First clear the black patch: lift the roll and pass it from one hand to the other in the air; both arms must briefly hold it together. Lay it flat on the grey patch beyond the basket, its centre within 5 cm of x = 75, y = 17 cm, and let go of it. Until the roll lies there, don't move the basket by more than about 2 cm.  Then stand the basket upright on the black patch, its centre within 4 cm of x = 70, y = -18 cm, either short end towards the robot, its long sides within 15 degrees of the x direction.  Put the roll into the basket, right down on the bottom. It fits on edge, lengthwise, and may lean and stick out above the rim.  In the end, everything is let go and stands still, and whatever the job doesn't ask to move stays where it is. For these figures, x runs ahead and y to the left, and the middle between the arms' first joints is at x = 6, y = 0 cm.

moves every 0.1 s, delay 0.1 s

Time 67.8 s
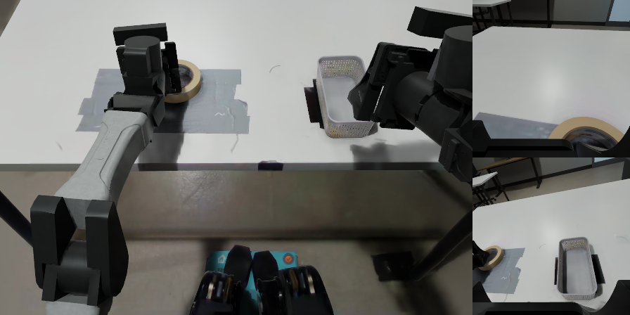C555 R544608354481538591597524510048 L451650413486533593599501515048

R500502501 L500499500500500500460
R500502501 L500500499500500500473
R500502501 L499501499499500500477
R500502501 L499502499499500500478
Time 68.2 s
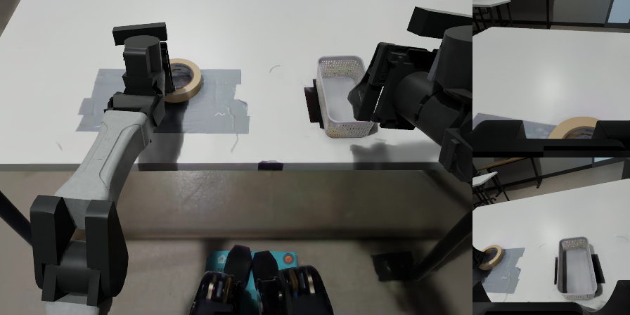C555 R544608354481538590597524510048 L451649413486532594599500515023

R500502501 L499502499499500500478
R500502501
R500502501
R500502501
R500502501
L500493495
L501484491
L503471485
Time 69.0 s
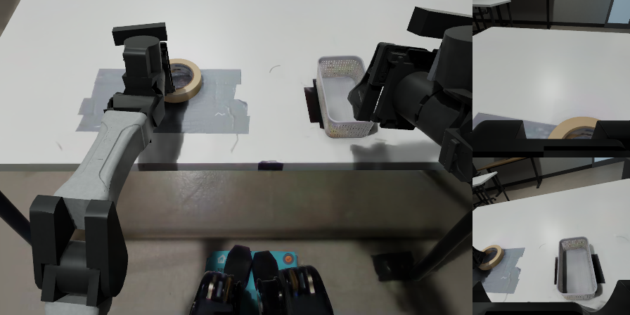C555 R544608354481538590597524510048 L451650412486533593599500515023

L505458481
L505450482503500500490
R498501500499500501505 L512442482507502496490
R497500500499500501505 L520439481510503492490
